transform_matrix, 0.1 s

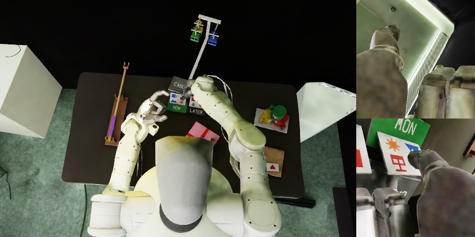R 576 11 75, -24 47 -85, -87 29 40, 27, tips -32 -79 199, -28 -111 199, -16 -76 100, 4 -80 92, 22 -87 79. L 396 71 362, -23 -84 49, 96 -10 27, 74, tips -45 64 199, -44 151 197, -12 79 98, 5 80 91, 25 86 80. Camera 5 4 1310, 34 2 -94, 4 -100 -1
right matrix: -0.436 -0.867 -0.241 0.576 -0.836 0.292 0.465 0.011 -0.333 0.404 -0.852 0.075; gripper: 0.027; thumb: -0.032 -0.079 0.199; index: -0.028 -0.111 0.199; middle: -0.016 -0.076 0.100; ring: 0.004 -0.080 0.092; little: 0.022 -0.087 0.079
left matrix: 0.179 0.956 -0.233 0.396 -0.534 -0.105 -0.839 0.071 -0.826 0.275 0.492 0.362; gripper: 0.074; thumb: -0.045 0.064 0.199; index: -0.044 0.151 0.197; middle: -0.012 0.079 0.098; ring: 0.005 0.080 0.091; little: 0.025 0.086 0.080

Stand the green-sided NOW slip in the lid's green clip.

right matrix: -0.436 -0.867 -0.242 0.574 -0.836 0.290 0.466 0.013 -0.333 0.406 -0.851 0.071; gripper: 0.026; middle: -0.015 -0.076 0.100
left matrix: 0.178 0.956 -0.234 0.396 -0.534 -0.106 -0.839 0.071 -0.827 0.275 0.491 0.361; gripper: 0.076
